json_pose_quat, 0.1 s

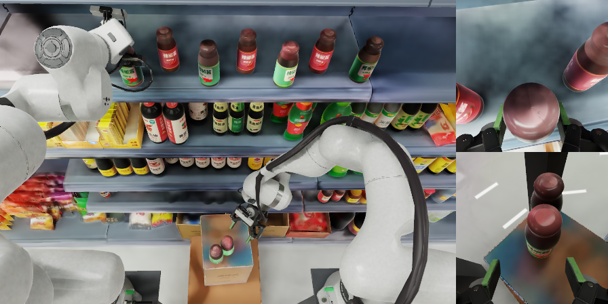R 275 -50 -291, -54 48 -69, 67 74 -1, 81. L 557 283 403, 69 -9 -72, -13 -99 0, 58. Camera -119 24 1025, 52 -2 -85, -1 -100 2
{"right": {"position": [0.275, -0.050, -0.291], "rotation": [0.368, -0.333, -0.858, -0.135], "gripper": 0.081}, "left": {"position": [0.557, 0.283, 0.403], "rotation": [0.023, 0.924, -0.059, 0.376], "gripper": 0.058}}

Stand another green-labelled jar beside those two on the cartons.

{"right": {"position": [0.282, -0.072, -0.250], "rotation": [0.335, -0.376, -0.856, -0.118], "gripper": 0.080}, "left": {"position": [0.536, 0.286, 0.418], "rotation": [0.023, 0.922, -0.057, 0.381], "gripper": 0.040}}
